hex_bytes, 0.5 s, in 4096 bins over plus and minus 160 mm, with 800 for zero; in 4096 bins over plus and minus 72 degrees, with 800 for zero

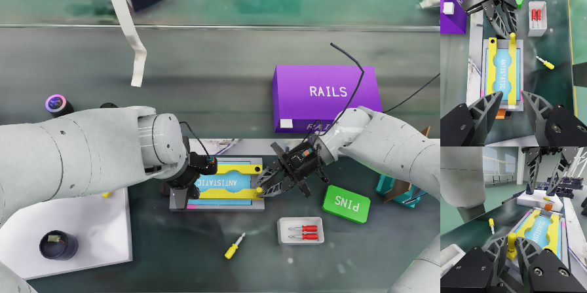R 104 787 213, -80 40 -46, -50 -1 87, 15. L -48 723 209, 26 97 0, 0 0 -100, 33. Camera 859, 1 92 38, 100 -1 0

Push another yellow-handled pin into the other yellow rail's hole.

8037FB680800800800A4E38181F7BC8D981E559970
